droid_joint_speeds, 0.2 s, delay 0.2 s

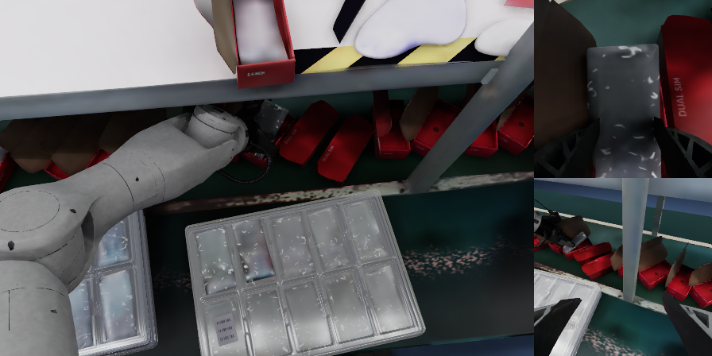R joints -132 -63 167 -128 16 49 83, 251 -402 353, 74 33 -59, 38 -92 -3, 82. L joints 24 -69 11 -61 -85 25 6, 578 2 61, 47 -38 -80, -62 -78 1, 50. Camera 109 30 877, 40 -3 -92, -9 -100 0

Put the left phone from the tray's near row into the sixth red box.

[0.00, 0.00, 0.00, 0.00, 0.00, 0.00, 0.00, 0.00, 0.07, 0.00, -0.10, -0.07, 0.04, 0.04, 0.09, 0.44]
